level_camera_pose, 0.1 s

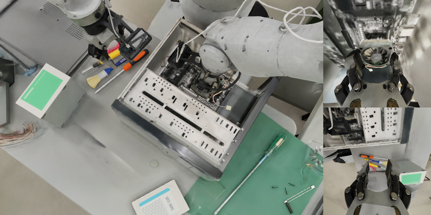R -112 626 297, 26 94 -22, -64 0 -77, 50. L 141 784 285, 0 100 0, 57 0 82, 77. Camera 862, 0 97 25, 100 0 0
R472656324526594478436500423050 L535696321500600500557500582077

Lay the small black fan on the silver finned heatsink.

L535696321500600500557500582042
